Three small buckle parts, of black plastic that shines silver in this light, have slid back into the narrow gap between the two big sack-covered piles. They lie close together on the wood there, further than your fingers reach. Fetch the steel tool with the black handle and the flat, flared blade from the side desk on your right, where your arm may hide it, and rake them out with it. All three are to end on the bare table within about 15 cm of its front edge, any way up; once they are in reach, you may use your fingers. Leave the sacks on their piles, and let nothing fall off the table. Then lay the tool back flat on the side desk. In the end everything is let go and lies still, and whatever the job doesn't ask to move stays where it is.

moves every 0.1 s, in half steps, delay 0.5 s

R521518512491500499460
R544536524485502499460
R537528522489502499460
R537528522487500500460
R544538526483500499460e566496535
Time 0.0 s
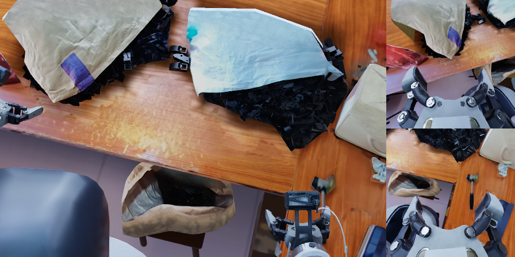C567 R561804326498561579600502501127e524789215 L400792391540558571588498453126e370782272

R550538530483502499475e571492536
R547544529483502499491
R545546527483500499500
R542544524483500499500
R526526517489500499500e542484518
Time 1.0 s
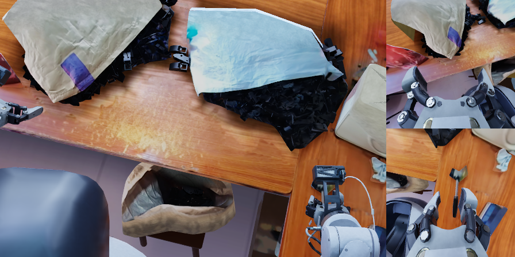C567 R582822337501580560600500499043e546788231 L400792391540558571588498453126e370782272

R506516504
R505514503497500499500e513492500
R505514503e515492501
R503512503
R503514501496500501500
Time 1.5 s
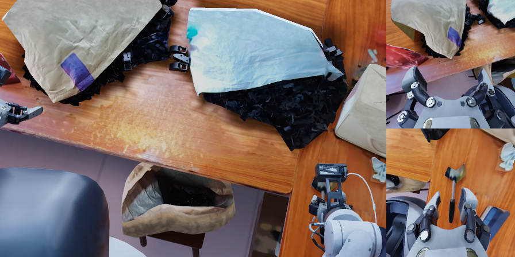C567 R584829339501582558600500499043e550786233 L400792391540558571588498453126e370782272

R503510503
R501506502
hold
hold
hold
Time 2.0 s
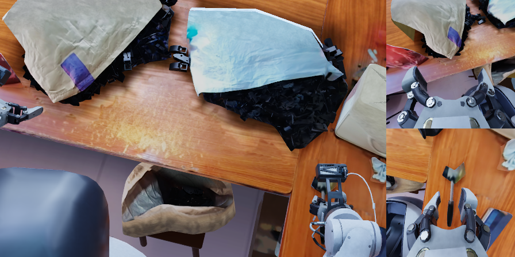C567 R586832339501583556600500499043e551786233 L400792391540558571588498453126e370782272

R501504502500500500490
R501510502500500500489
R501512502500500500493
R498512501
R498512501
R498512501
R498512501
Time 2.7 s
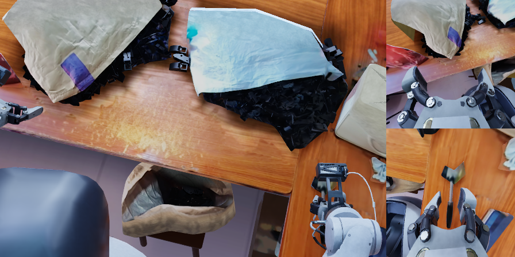C567 R586833340501583556600499498034e552786234 L400792391540558571588498453126e370782272

R498512501
R500512500
R500512500
R498512501
R498512501
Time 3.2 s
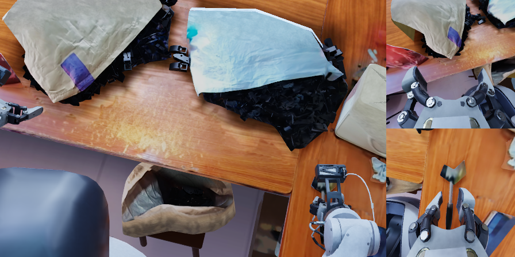C567 R586836340501583556600499498033e551786234 L400792391540558571588498453126e370782272

R498510501
R498510501
R498508501
R498508501
R498508501
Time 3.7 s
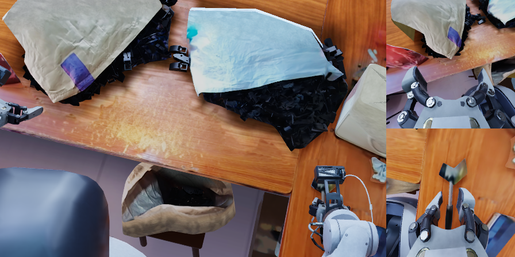C567 R586839340501583556600499498033e551786235 L400792391540558571588498453126e370782272

R498510501
R497510499
R500500500
R500500500500500500500
hold
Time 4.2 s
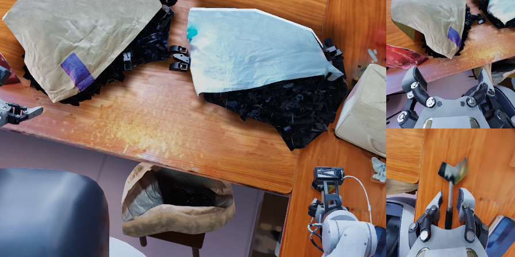C567 R586841340501583556600499498033e551786235 L400792391540558571588498453126e370782272

hold
hold
hold
R499502498500500500468
R500502500500500500468
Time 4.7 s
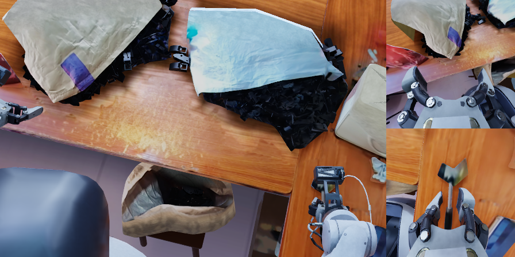C567 R586840341502583556600499498033e551786235 L400792391540558571588498453126e370782272

R500500500500500500482
R500500500500500500492
R500500500500500500492
R500500500500500500492
R493476498
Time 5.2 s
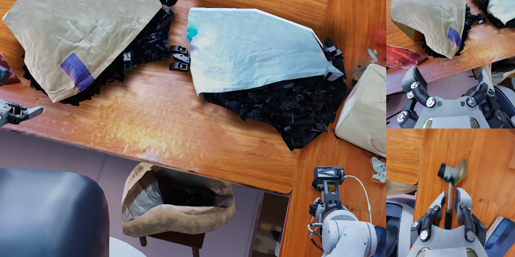C567 R586841341502583556600499498010e551786235 L400792391540558571588498453126e370782272

R487452498
R485426505
R485414507
R492444507
R500476506
R503494501
R503494501
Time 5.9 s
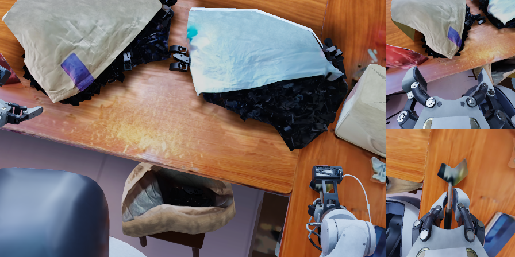C567 R584834340501584555600500499010e551786234 L400792391540558571588498453126e370782272

R503492501
R501494504
R501496502
hold
hold
R472498511
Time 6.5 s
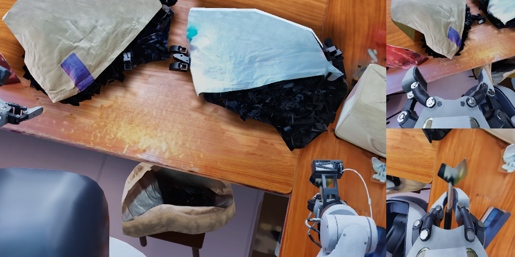C567 R582827340502583556600499499010e551786234 L400792391540558571588498453126e370782272

R444498522
R445500520
R445500520
R440500524e496504508
R427498528e497502509
R431498527
R427500528
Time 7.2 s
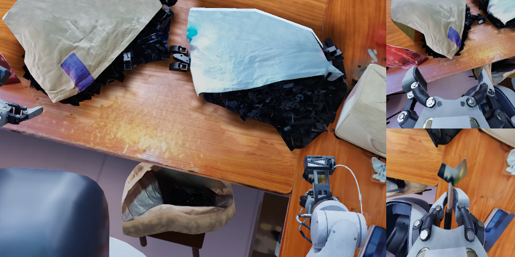C567 R575827343501583556600499498010e549787235 L400792391540558571588498453126e370782272

R427500528
R430504531
R432506535e490506527
R433510533e492504528
R435512534
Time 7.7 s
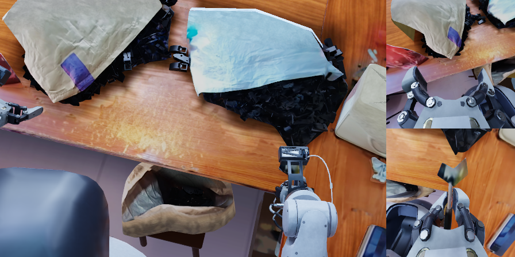C567 R560827349502583556600499498010e547789238 L400792391540558571588498453126e370782272

R434516536
R435516538
R437514538
R438514537
R442514534
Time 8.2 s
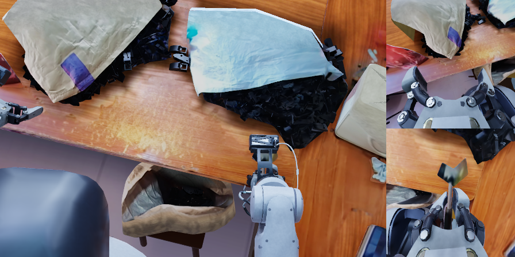C567 R544829357502583556600499498010e542791245 L400792391540558571588498453126e370782272

R463508521
R471512516
R476520516
R473522513e496500512
R478516511e499498511
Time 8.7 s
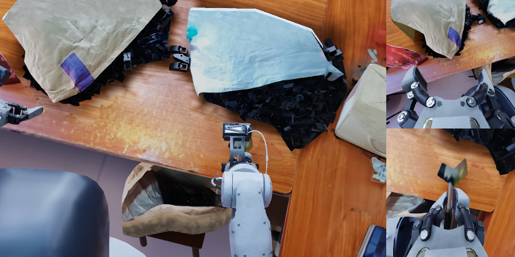C567 R529832366502583556600499498010e536793253 L400792391540558571588498453126e370782272

R484512509
R489506506
R493506504
R494510506
R493512504
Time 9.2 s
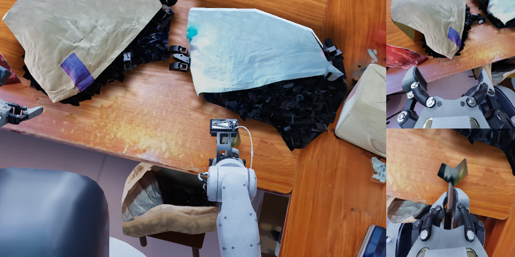C567 R523836369502583556600499498010e533794256 L400792391540558571588498453126e370782272

R490512503
R491510505
R493508504
R497504503500500500534
R496502501500500500534
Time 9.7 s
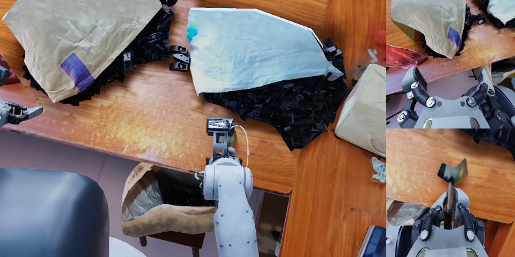C567 R522839370502583556600499498010e532794257 L400792391540558571588498453126e370782272

R496502501500500500525
R497504499500500500507
R497504499
R497504499
R497504499
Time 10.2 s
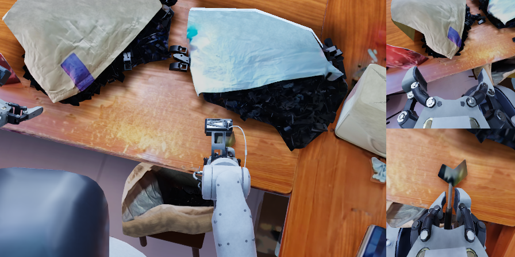C567 R521840371501583556600499498036e531794258 L400792391540558571588498453126e370782272

R499504498
hold
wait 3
R497496478512504498500
R496494455523508499500
R492498437525508500500
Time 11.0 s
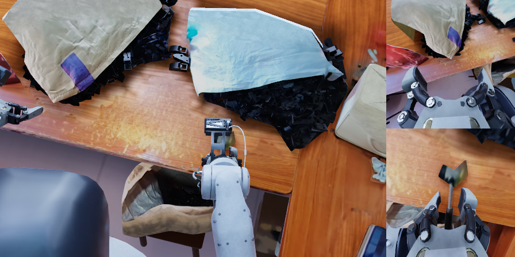C567 R521840371501583556600500498042e531794254 L400792391540558571588498453126e370782272

R498498442525510498500
R496498451519508500500
R497500459519506500500
R500496468520506498500
R501502470516504499500
R500500481513502500500
R501502485520502498500
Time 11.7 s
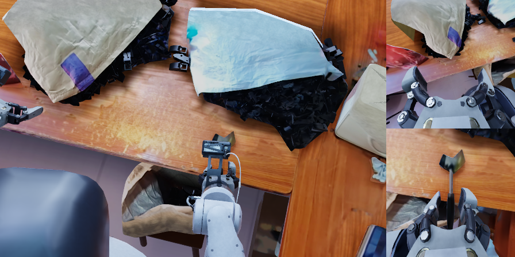C567 R519838359507568573600500491042e530794237 L400792391540558571588498453126e370782272

R503500489532502496500
R501512483530500496500
R501514485530500496500
R503510489533502498500
R501512489533500498500
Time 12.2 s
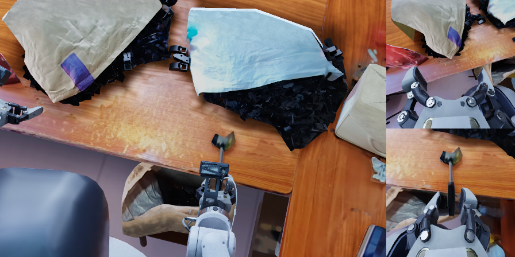C567 R519836355511552585599500488042e527792225 L400792391540558571588498453126e370782272

R503512491532500496500
R505512490532502496500
R503508497511498456500
R504510501492496416500
R501498504489492403500
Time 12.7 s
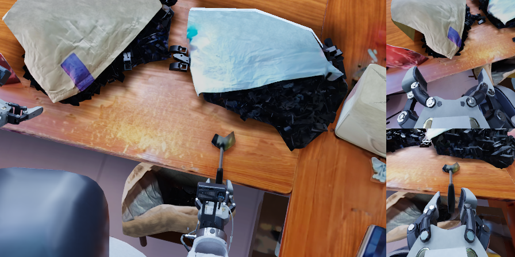C567 R518836352512521597599500488042e525791220 L400792391540558571588498453126e370782272

R499500503487492397500
R499498503487492395500e529498512
R499498503487492395500e518498509
R503498503487494397500
R503498503487494397500
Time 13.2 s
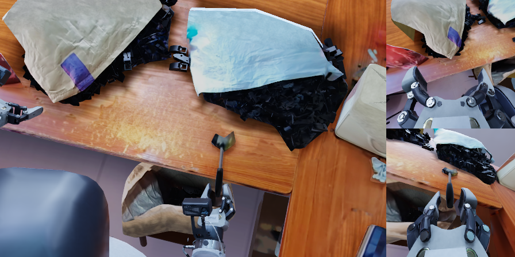C567 R519838351513507599587451492042e526792222 L400792391540558571588498453126e370782272

R503498501492498444500
R504500501498500488500e515498508
R503498501e513498506
R503496503
R503498503
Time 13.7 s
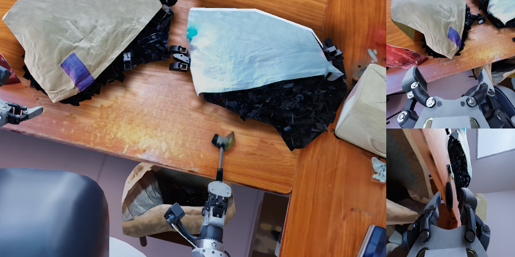C567 R519838351512506599506400506042e532791225 L400792391540558571588498453126e370782272

R503498503
R503498501
hold
hold
hold
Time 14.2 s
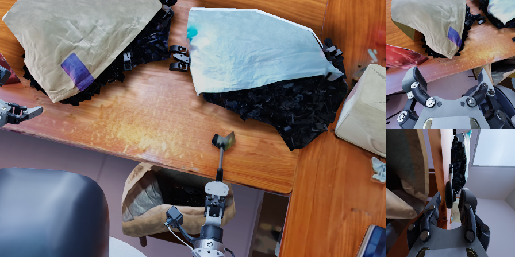C567 R519838351512507599501400507042e534791226 L400792391540558571588498453126e370782272

R500500500500500500460
R500500500500500500460
R500500500500500500473
R500498500500500500483
R500498500500500500483
R500498500500500500483
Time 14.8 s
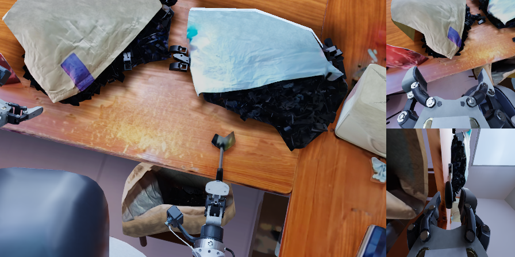C567 R519838351512507599501400507028e534791226 L400792391540558571588498453126e370782272

R485472511492498502490
R470448523484498503490
R453440530487496504490
R446448534490496503490e521502531
R449460531492496502490e524504543
R442460536494492500490
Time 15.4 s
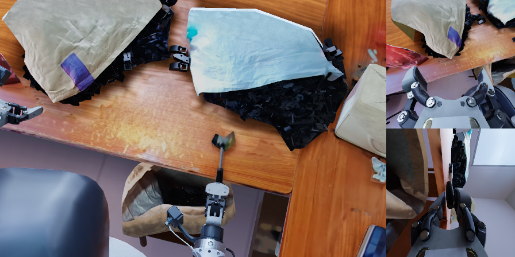C567 R518838352512511599501401511018e535791227 L400792391540558571588498453126e370782272

R438466537492494501490
R442466536492496502490
R445466539492496502490e491510551
R444466541492496502490e492508559
R446464541494494502490
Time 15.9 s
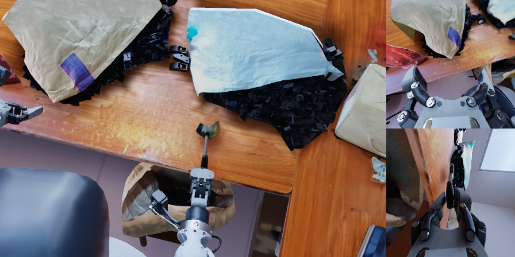C567 R506828359509524597502403524018e537792232 L400792391540558571588498453126e370782272

R455468550494494502490
R466474557494496500490
R472476557496498499490
R485484537
R492488532498500501490
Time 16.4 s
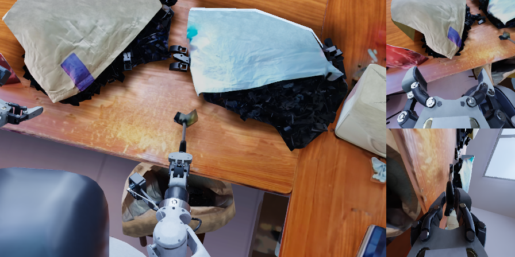C567 R492822367505533594502406533018e533794243 L400792391540558571588498453126e370782272

R494492533
R495486535499500503490e497496535
R497490528e499496530
R497490522499498498490
R495494518
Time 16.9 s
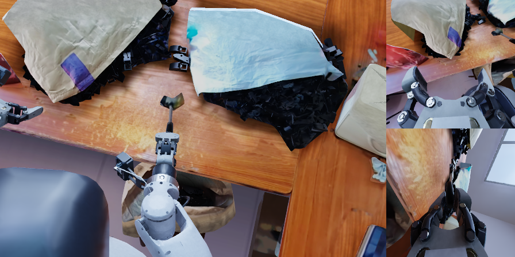C567 R486819378503539592501408539018e527795253 L400792391540558571588498453126e370782272

R495494516
R496494514
R496494514498500501490
R497492516
R498490513
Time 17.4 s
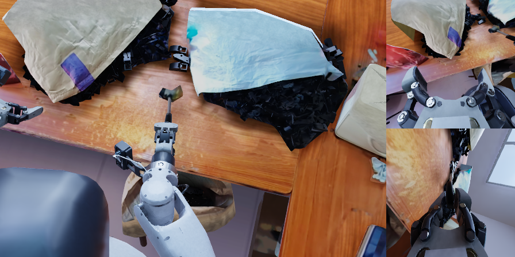C567 R486818384503540592501408540018e525795259 L400792391540558571588498453126e370782272

R501494508
R501496504
R501496504
R501496504
R501494504
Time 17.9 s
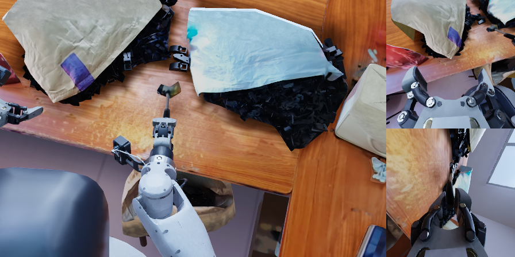C567 R485817387502541591501409541018e524794262 L400792391540558571588498453126e370782272

R499496503
hold
hold
hold
hold
R506492530496496499490
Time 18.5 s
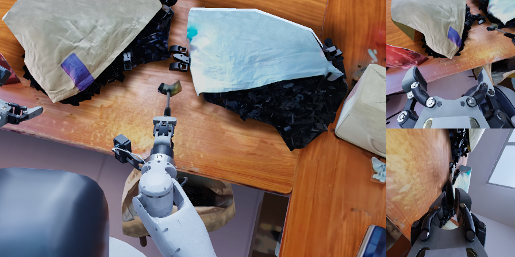C567 R485817387503541591501409541018e524794264 L400792391540558571588498453126e370782272

R509484558492492501490
R515476558494494500490
R515480558493494498490
R510484564491492499490
R513476572491492499490
R512482549496496499490
R510486549497498499490
R503494560494496500490
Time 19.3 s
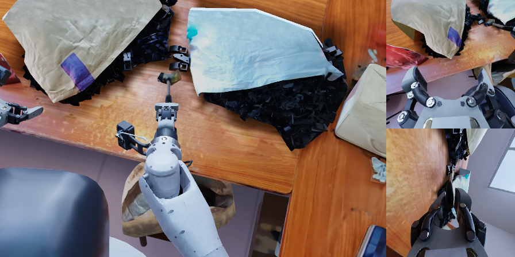C567 R486815398497547588498412547018e524791273 L400792391540558571588498453126e370782272

R505486572494496500490
R505488547
R509496547
R507504561
R512500568
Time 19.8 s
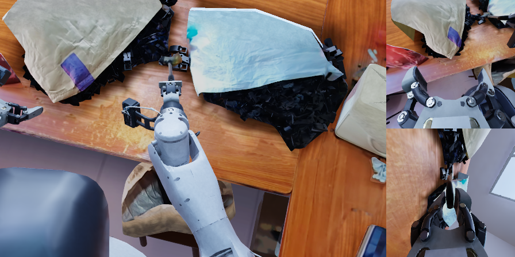C567 R488811413493552585495415552018e523783286 L400792391540558571588498453126e370782272

R518502561
R525508557
R525532532
R521552508
R515562495
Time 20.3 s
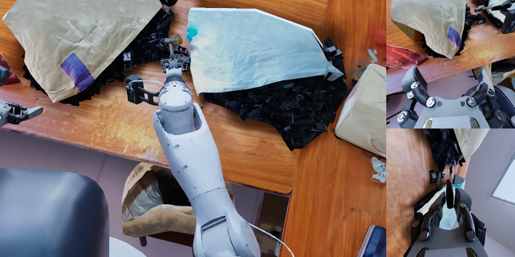C567 R489810428491553584496415553018e519773299 L400792391540558571588498453126e370782272

R513550494
R504522492497506499490
R498508488497510499490
R491502484497514499490
R489500480496518499490
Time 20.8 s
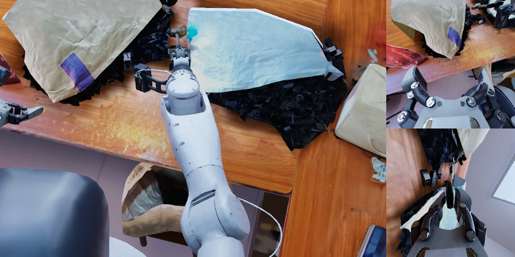C567 R493819435492553584495415553018e514763306 L400792391540558571588498453126e370782272

R485500480496520501490
R483500480496518501490
R485500480496518499490
R485500480496520499490
R484500476494518500490
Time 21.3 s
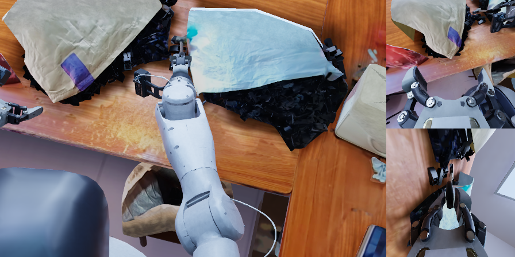C567 R494821432502555584499416555018e510764306 L400792391540558571588498453126e370782272

R485500473494516500490
R487500466491514499490
R485500461491512497490e499514490
R484502452493508498490e512530479
R488504449496502495490
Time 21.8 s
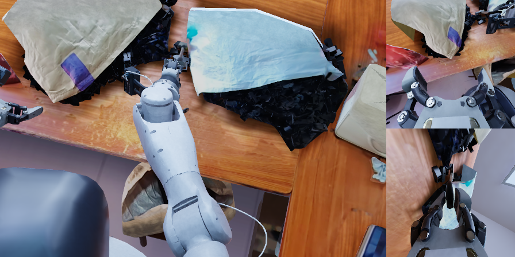C567 R490819427517557580508418557018e505766304 L400792391540558571588498453126e370782272

R486506439
R486506431
R482508426
R478508425
R480508445
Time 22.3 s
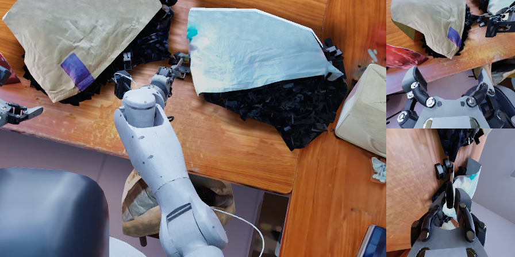C567 R487818417526561575512421560018e504771299 L400792391540558571588498453126e370782272

R479508448
R477506436
R479508448
R475508449e505518469
R471506438497498499490e502520461
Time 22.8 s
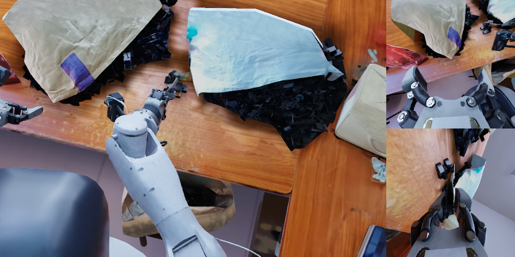C567 R483818402526561575512421560018e507783287 L400792391540558571588498453126e370782272

R471508449
R469508449498496501490
R466506442
R469508451
R472508459498496501490
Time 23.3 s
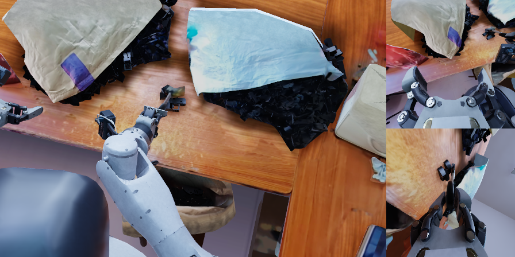C567 R478818388526561575512421560018e507788278 L400792391540558571588498453126e370782272

R472506459
R479508467e479508467
R489496485503498501490e485506473
R496484495508498504490
R501460504518500505490
